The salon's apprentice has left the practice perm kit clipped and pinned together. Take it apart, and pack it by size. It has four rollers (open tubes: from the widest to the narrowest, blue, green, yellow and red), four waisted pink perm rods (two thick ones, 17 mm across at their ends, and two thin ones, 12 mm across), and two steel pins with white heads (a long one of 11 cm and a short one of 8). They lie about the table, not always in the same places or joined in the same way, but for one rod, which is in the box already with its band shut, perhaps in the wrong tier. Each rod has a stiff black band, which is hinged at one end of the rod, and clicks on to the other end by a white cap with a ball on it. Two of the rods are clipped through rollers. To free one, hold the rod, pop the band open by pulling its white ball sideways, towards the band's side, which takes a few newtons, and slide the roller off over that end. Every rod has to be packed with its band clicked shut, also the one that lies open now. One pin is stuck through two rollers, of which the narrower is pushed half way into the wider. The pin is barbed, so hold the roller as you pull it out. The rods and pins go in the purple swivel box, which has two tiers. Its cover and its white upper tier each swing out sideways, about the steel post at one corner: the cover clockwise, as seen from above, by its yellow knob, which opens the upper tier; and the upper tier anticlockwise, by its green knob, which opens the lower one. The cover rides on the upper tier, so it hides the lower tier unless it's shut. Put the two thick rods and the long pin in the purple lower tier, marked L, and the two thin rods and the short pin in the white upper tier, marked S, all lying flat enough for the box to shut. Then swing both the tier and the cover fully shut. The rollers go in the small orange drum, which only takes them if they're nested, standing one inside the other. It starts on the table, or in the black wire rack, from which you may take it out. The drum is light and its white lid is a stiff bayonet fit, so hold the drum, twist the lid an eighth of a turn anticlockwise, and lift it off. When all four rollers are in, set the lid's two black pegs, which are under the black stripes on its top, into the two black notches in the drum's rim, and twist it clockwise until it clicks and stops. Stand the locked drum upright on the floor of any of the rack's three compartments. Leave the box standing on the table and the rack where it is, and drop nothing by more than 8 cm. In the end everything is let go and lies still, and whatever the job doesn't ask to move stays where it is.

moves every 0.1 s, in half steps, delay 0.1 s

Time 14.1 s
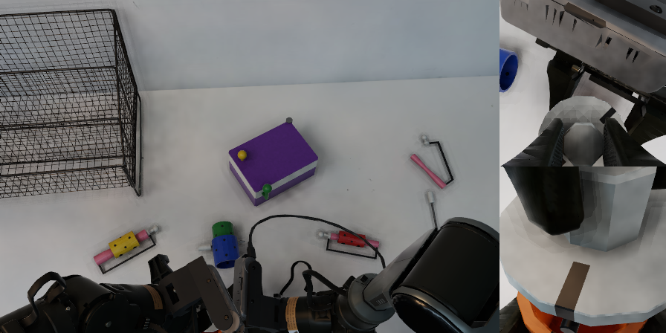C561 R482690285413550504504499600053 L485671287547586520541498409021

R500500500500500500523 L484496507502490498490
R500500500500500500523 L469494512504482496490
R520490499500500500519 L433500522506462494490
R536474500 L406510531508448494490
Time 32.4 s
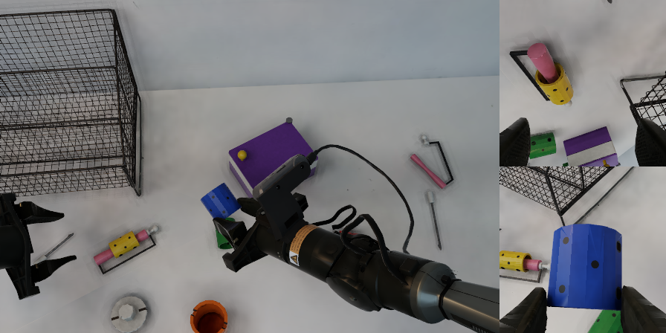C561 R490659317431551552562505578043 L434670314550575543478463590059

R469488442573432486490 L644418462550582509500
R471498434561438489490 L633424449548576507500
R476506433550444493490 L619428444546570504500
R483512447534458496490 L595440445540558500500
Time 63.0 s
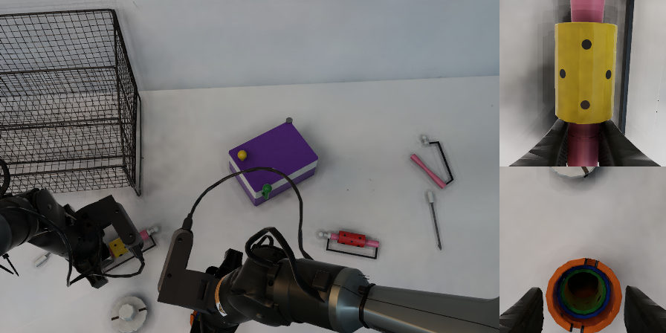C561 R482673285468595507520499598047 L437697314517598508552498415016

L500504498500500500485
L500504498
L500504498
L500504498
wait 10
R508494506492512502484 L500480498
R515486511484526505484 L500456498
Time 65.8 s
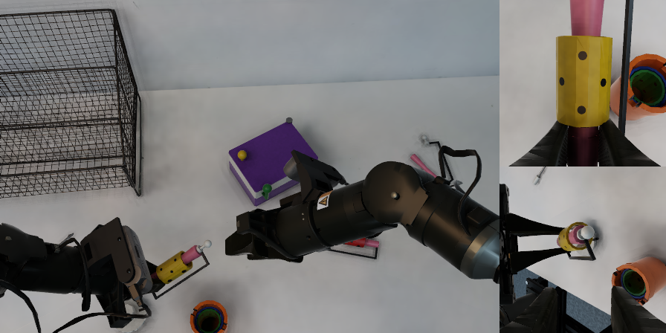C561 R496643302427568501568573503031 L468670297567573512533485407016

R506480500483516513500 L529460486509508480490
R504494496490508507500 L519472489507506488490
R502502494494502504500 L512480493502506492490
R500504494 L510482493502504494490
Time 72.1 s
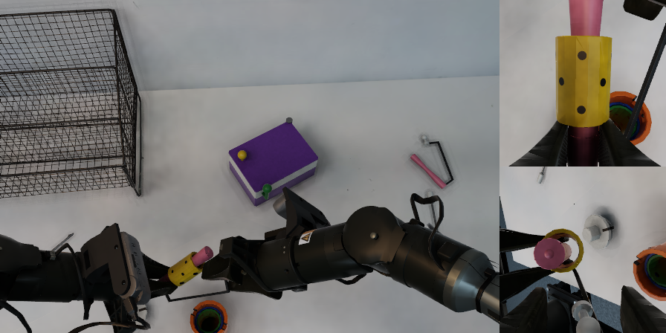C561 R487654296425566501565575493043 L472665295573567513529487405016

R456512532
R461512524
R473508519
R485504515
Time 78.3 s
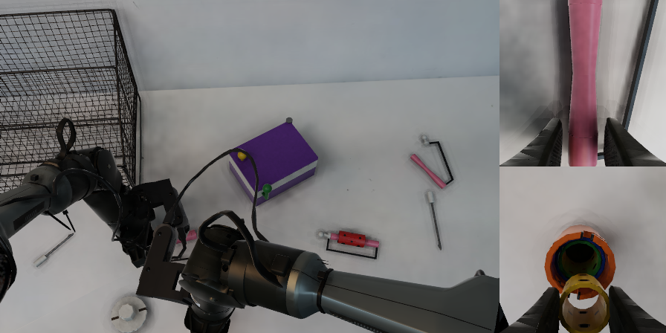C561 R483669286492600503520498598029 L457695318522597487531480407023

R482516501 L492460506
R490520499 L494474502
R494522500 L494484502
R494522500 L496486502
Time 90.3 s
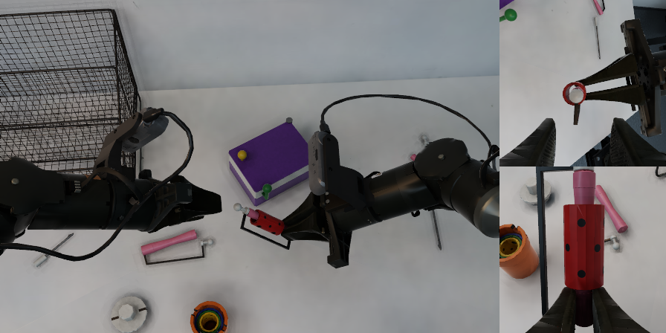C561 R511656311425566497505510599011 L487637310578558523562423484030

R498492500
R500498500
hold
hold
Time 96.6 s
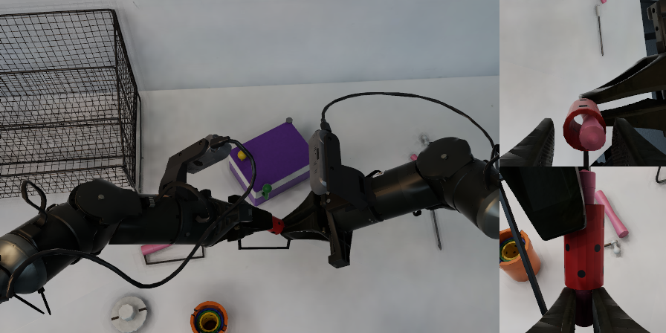C561 R511656310425566497505510599011 L503651311579558521561422484028

L501500512502496500490
L500500508502498500490
L498502506502498500490
L498502504500498500495
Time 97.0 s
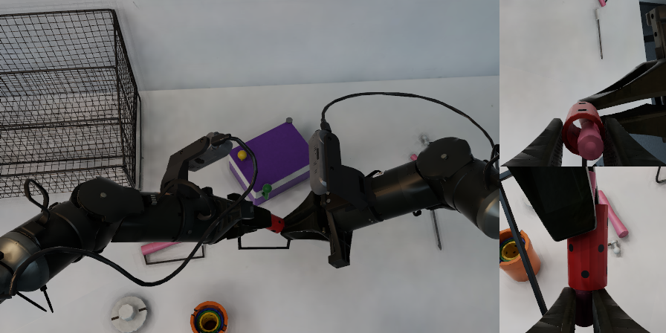C561 R511656310425566497505510599011 L503651312579557521561422484021

L498502504500498500495
L498502504500498500495
L498502504500498500505
hold
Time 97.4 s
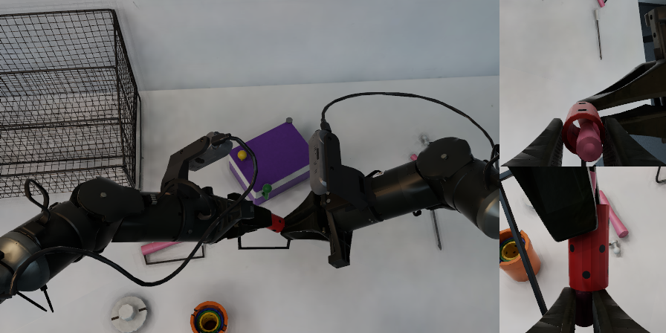C561 R511656311425566497505510599011 L503651312579557522561422484021

hold
L490490503
L480480505
L466466506
L451456509
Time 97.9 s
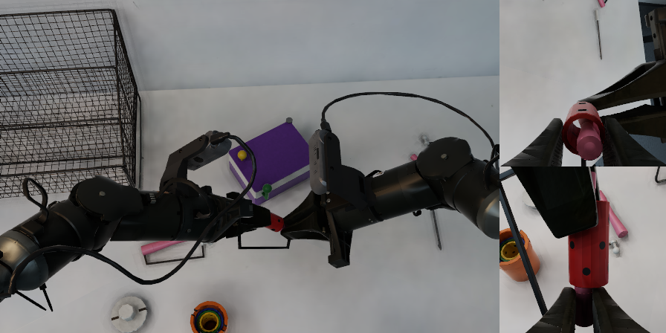C561 R511656311425566497505510599011 L502650312579557521561422484021

L443450509
L441450509
L441450509
L439448509
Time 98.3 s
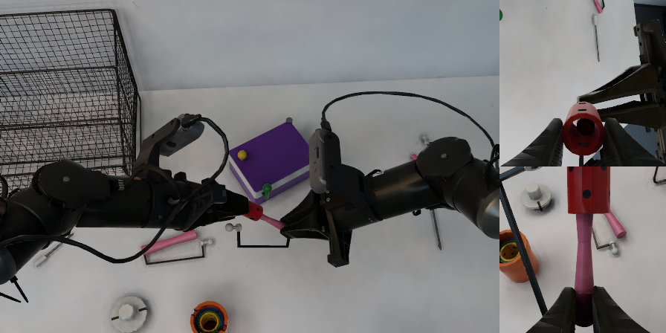C561 R511655311425566498505510599011 L494643314579557521560422485021

L440448507502500502500
L440448507504502504500
L465472480500512508500
R502502504 L486494461499520514500
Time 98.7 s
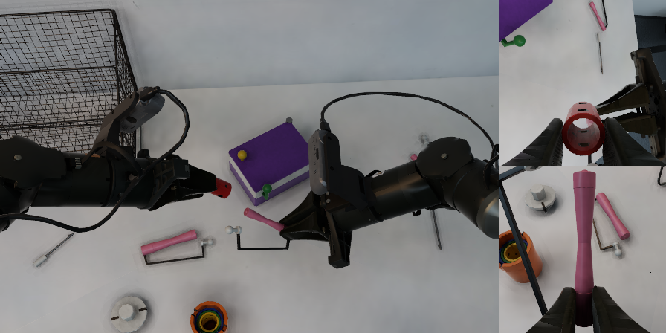C561 R511655310425566496504510599011 L484636318578558525562423484021

R506518502494500492491 L505532442499532526500
R508532498491500483491 L518556427502542536500
R518564497482502467491 L521580407505558548500
R528590498475504453491 L518600397509570559500
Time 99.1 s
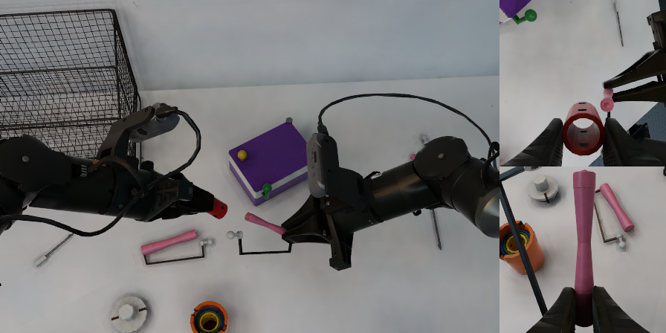C561 R512659309430571492502513599011 L486644309570570513570436470021

R544614506475506439491 L503608398513578565500
R555624511478508429491 L491608399514580567500
R557614519488510429491 L481598411521582565500
R553598527495510436491 L474588423523582561500
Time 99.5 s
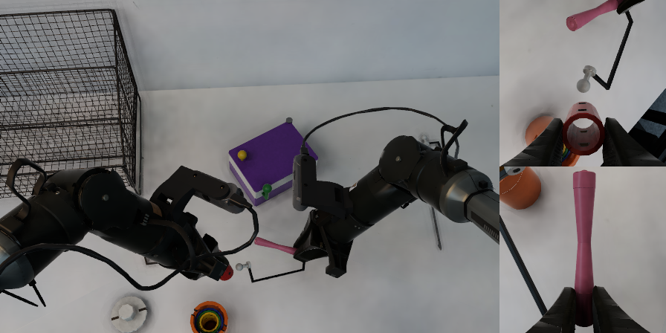C561 R519676308459589481510525596011 L487660294543590496566466433021

R540576530501508452491 L471570440525578555500
R528560530504506464491 L471558452525574551500
R515552523505506480491 L476540467522558541500
R505550518505506490491 L479528477518546533500
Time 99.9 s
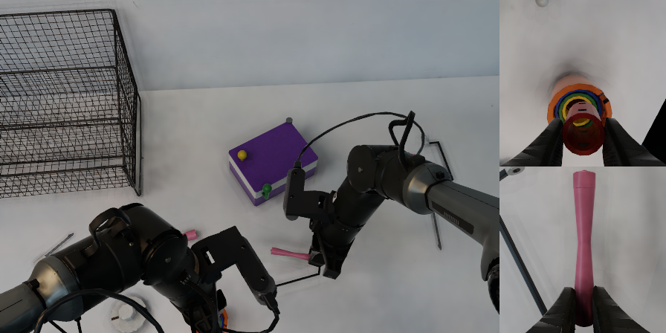C561 R525687310481596481517522596011 L485670286516599498538492408021

R501550514504504496491 L483516487509526521500
R500550508 L484508491503512512500
R500536504 L484506493500504508500
R498524502 L486504493500502508500
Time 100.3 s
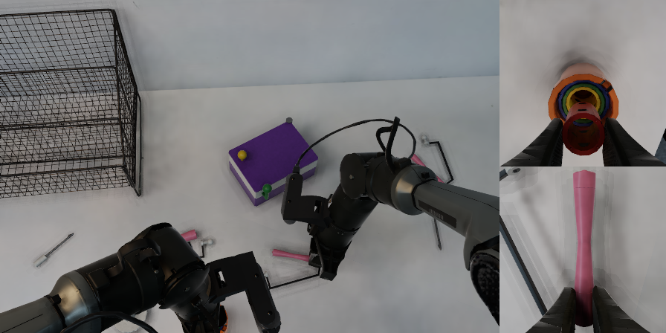C561 R525693312482597483518520596011 L484672286510600501528498404021

R498514502500502500514 L486504493498502506500
R498512500500502500507 L488504493498502506500
R498512500 L488502493
R498512500 L490502495
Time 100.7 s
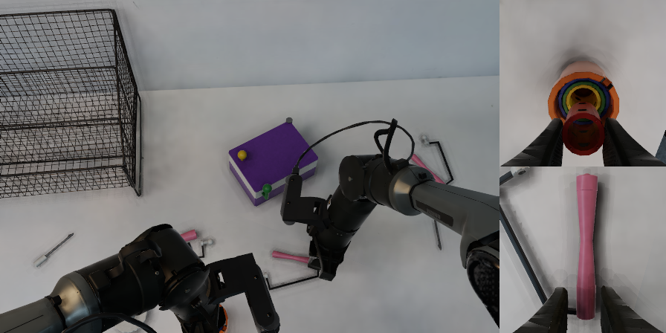C561 R525693312482597483518520596018 L483672286509600501528499404021

R498510500 L492500496
R498506500 L496500496
hold
hold
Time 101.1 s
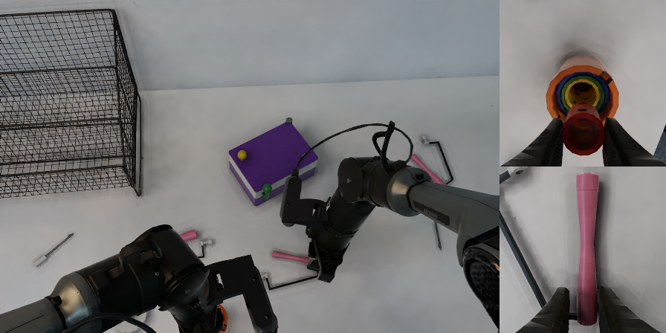C561 R525694312482597483519520596018 L483672285507600501527499404021

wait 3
R504484504 L502506502500500502500
R508470506 L506514504498500504500
R509460511 L506522504
R509450513 L506524504
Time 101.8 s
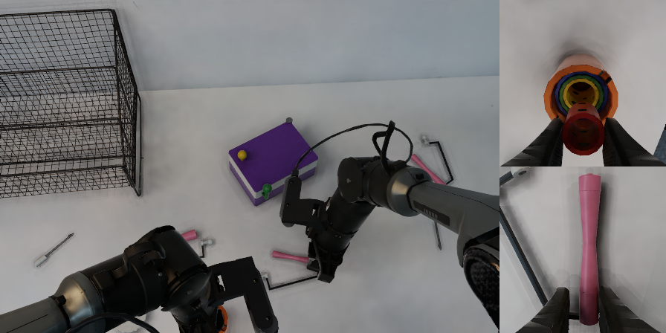C561 R525693312482597482518521596018 L482674285505600499527498404021

R509460513 L508522504
R508472508 L508524504
R508482506 L510524507
R506486506 L510520509
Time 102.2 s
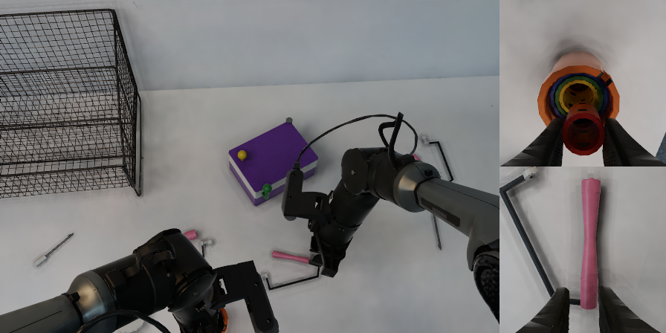C561 R525689312481597482518521596018 L482677284504600498527497404021

R506486508 L512518509
R506486508 L514516507
R504488506 L512516507
R502494504 L508518504502500496500
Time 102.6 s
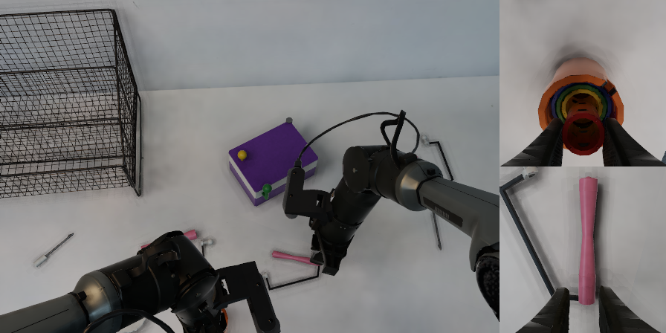C561 R526688313482597483518520596018 L483679285505600499527498404021

L504518502502500494500
L502518500502500492500
L502514500503500486500
L500510500503498484500
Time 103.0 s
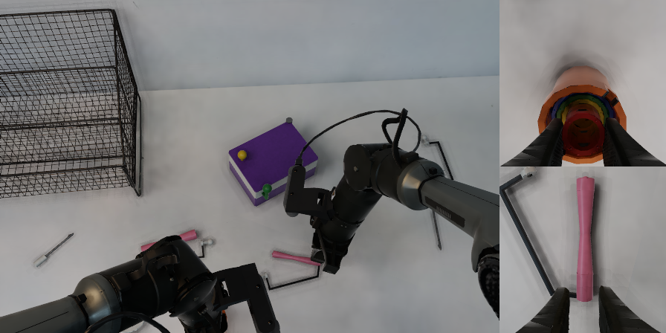C561 R526688313482597483518520596018 L484680285508600501526499403021

L498508500503498482500
L498506502503496482500
L498506502505498480500
L498504502505498480500
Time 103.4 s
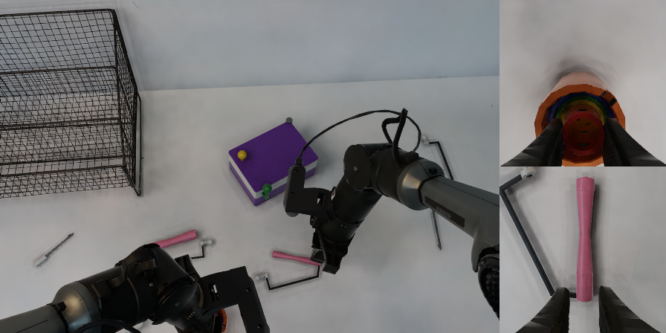C561 R526688313482597483518520596018 L483681285516599503526498403021

L498504502505498480500
L502498504505496480500
L504496506507496480500
L504494508507496480500
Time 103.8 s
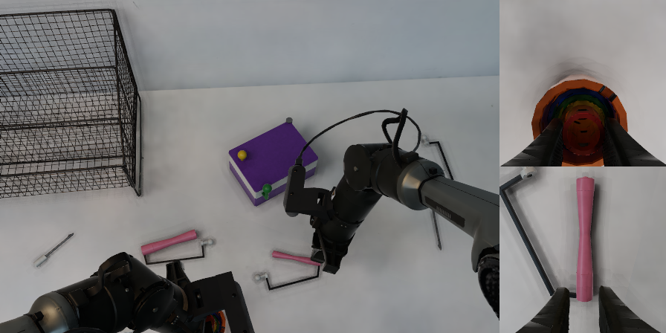C561 R526688313482597483518520596018 L482682283525597504525497403021

L503494510507498486500
L505494510505498490500
L505494510504496494500
L505494512504496494500
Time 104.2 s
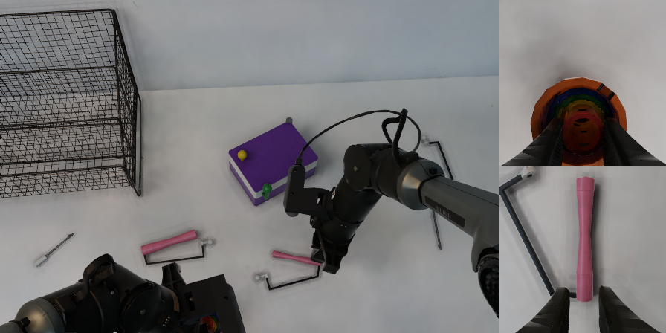C561 R526688313482597483518520596018 L482683283529595505524497403021

L505492512504496494500
L503494510
L504496506
hold
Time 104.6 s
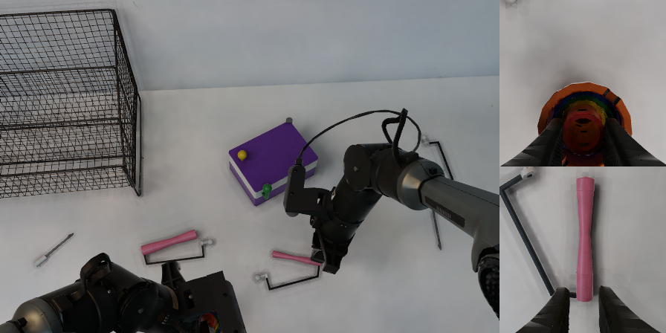C561 R526688313482597483518520596018 L482682285531595507526498403021

hold
hold
hold
R514498499510504497540 L500500500500500500514
R526496499522508493540 L500500500500500500512
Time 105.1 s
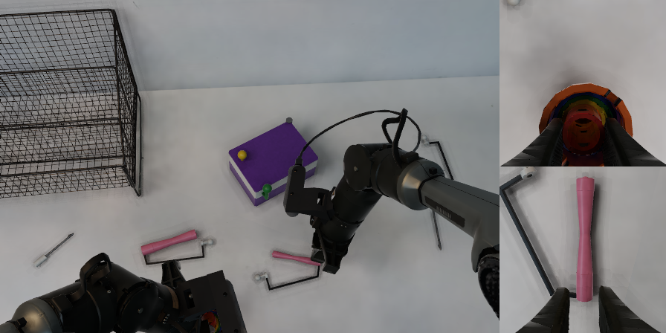C561 R526687313482597484519520596032 L482682285532595507526498403026

R542496506547512490540 L500478500500500500506
R549498515565514489524 L500456498
R533494522574510498511 L492446500498496502500
R511490527576504510500 L482448499498492504500
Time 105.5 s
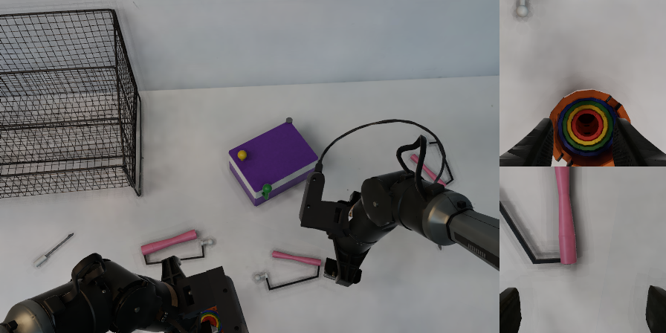C561 R534687313488598514526490596075 L483676286534594509527500404033

R471484518571494526500 L460474504498478504508
R439480509562486539500 L443494509498466504508
R420478496546480543500 L417514512498446502500
R425482482526480539500 L434516506498460504500
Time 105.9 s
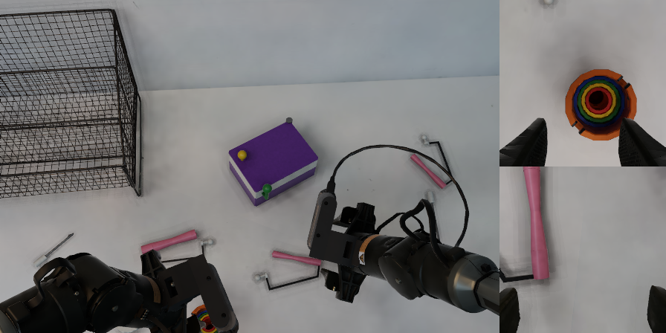C561 R529686315473585545526461588075 L475673287531594513543499410040

R404482463517472549500 L423520510502450502500
R382488428501464558500 L413522509504440498500
R363490403490456568500 L396528506504426496500
R372494385473456565500 L404528501504434494500
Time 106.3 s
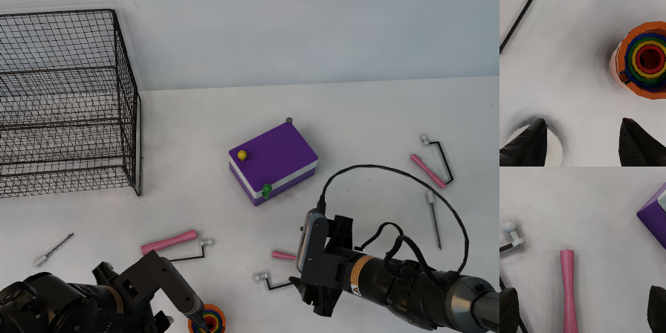C561 R513683307443570542522463590075 L461677288525594524570499429040

R384496378463456560500 L418524498504442494500
R410498389459464548500 L442518497504458494500
R431500400460470538500 L458514498502468496500
R452500423466478528500 L476508501502482498500
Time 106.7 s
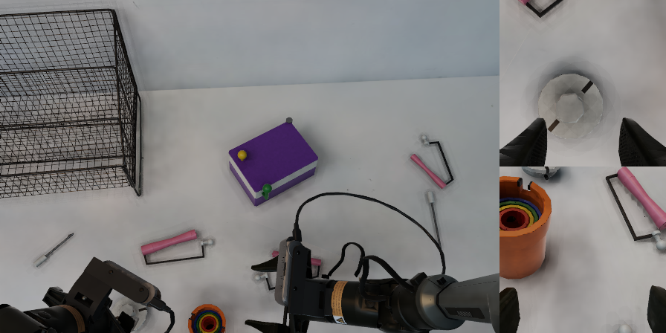C561 R498684291419557516510486599075 L450680287520592532587498451040

R465500442473482521500 L488504501502492500500
R478498465483490513500 L494502502
R487496479491494510500
R491496487496496506500
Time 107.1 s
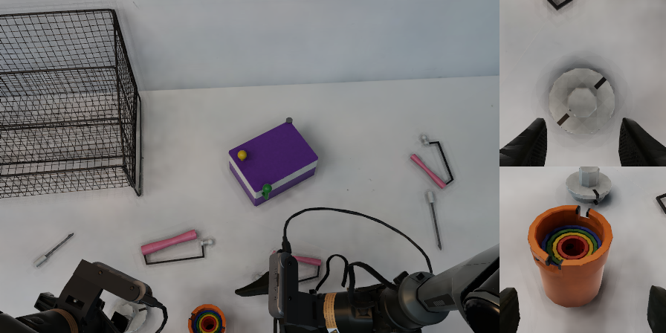C561 R495684285415552505504497600075 L449680287520592534589498454040

R493496490496498506500
R494498492498498504500
R494498492
R496498494
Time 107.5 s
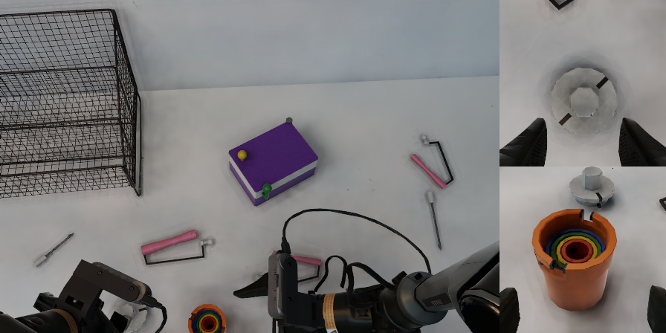C561 R494684285414551504504498600075 L449680287519592534589499454040

R498498496
hold
hold
hold
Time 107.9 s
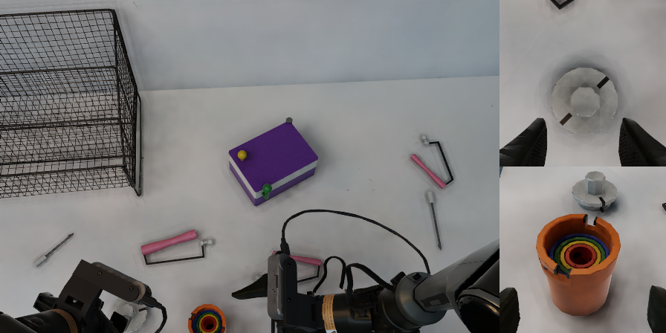C561 R494684284414550504503499600075 L449680287519592534589499454040

hold
R486510497498500500500 L502510502
R472518497 L506522506
R458524502 L507534510
R450524507502500502500 L507540512498498500500
R449522509 L509542513
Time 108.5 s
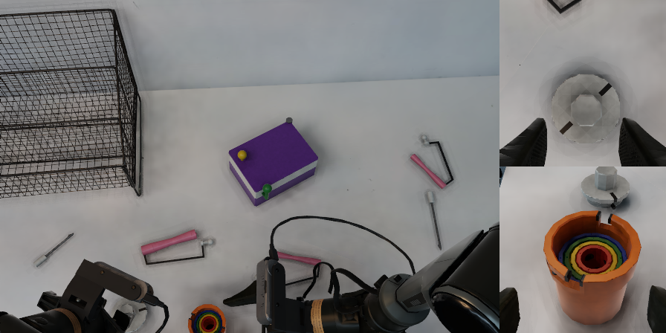C561 R488688283414551501502501600075 L449684289519592535589499454040

R452522507 L509544513
R468512508 L509540513498502500500
R483504509 L509536511
R494498508504502502460 L508524506
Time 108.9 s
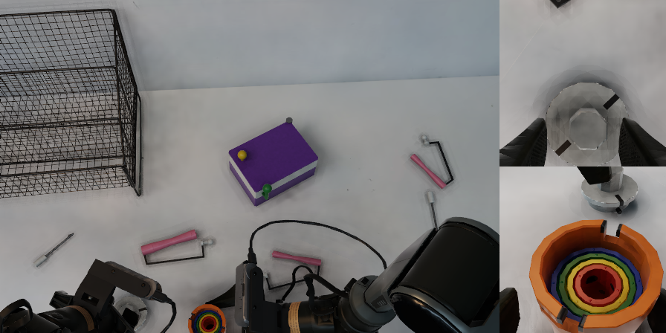C561 R483691283414551501502501600075 L450691291519592533589499454040

R496496508504500502460 L504514502
R496496506504500502460 L502506498
R498496506504500500460 L500506496
R498496506504500500460 L500506496
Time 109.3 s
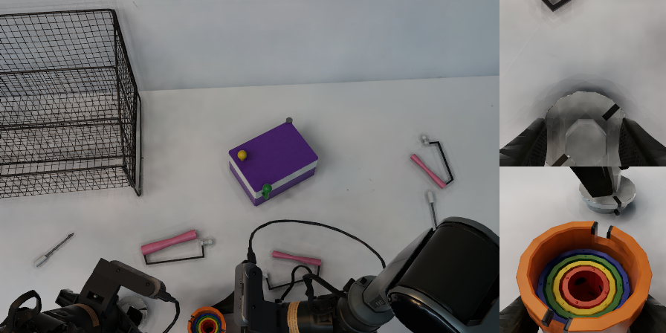C561 R483691283414550501502501600051 L451692291519592534589498454040

R498498504502500500460 L500504496
R498498504 L500504498
hold
L500502498500500502460
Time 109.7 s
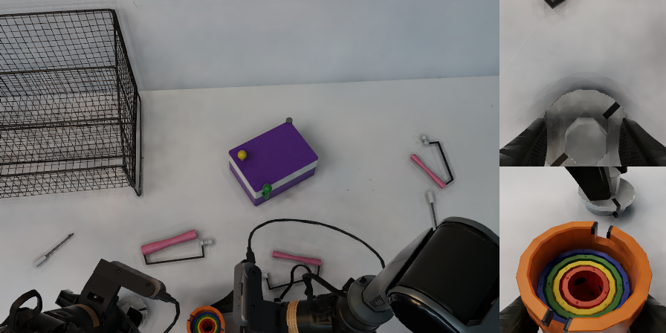C561 R482691283414550502502500600051 L451693291519592533589498454040

L500500500500500500460
L500500500500500500476
L500500500500502500480
L500500500500500500480
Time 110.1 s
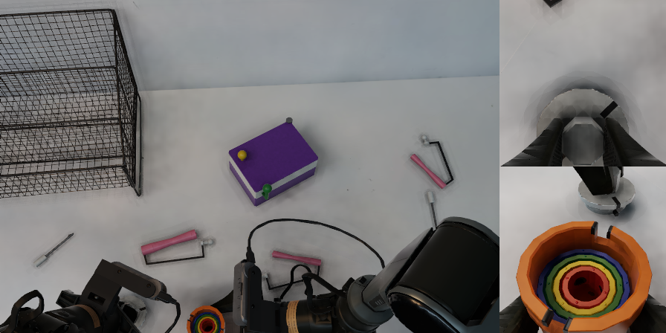C561 R482691283414551502502500600051 L451693291519592533588499453021

L500500500500498500480
hold
hold
hold
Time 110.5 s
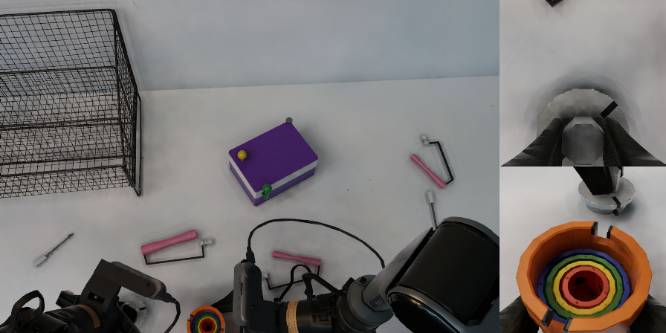C561 R482691283414551502502500600051 L451693291518592533589498455021

hold
L500478500
L502456500
L504436500500504500490
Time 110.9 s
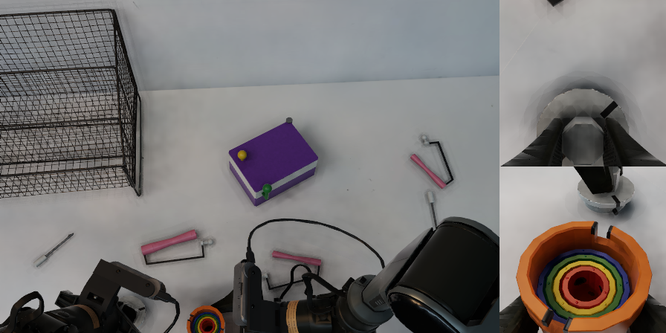C561 R482691283414551502502500600051 L450691291518593533589499455021

L508428502500506502490
L520440499496516504490
L532456498494526506490
L554458493494546508490
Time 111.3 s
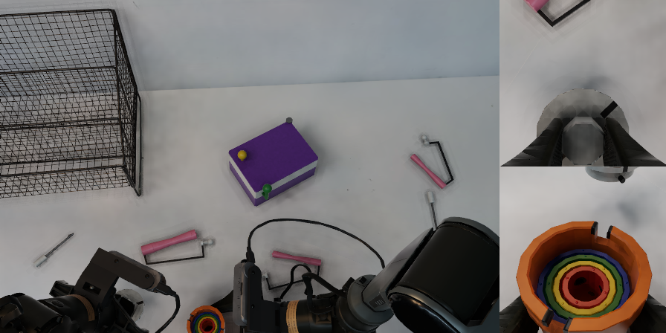C561 R482691284414551502502500600051 L453682291519593530586500449021

L575456486491560510490
L587454475487570509490
L592456467483576511490
L582468460481570509490
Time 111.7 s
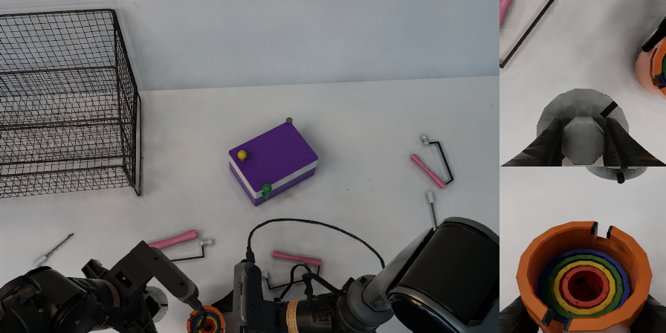C561 R482691284414551502502500600051 L466675289523596518562500422021

L570480460481562509490
L550492463483546509490
L536498470486534507490
L519498479490520503490
